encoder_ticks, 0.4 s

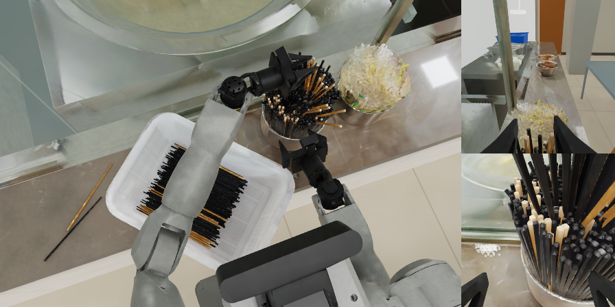R joints 30 -4 -2 125 -4 -26 0, 447 -243 241, 93 1 -37, 1 -100 1, 89. L joints 36 4 -46 -83 28 15 42, 562 -300 450, 2 -100 -1, -100 -2 0, 32. Camera 157 70 1368, 27 -10 -96, -36 -93 0
2394,1997,2027,3471,2000,1750,2045,89,2455,2098,1521,1105,2365,2220,2523,32

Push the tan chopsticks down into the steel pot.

done
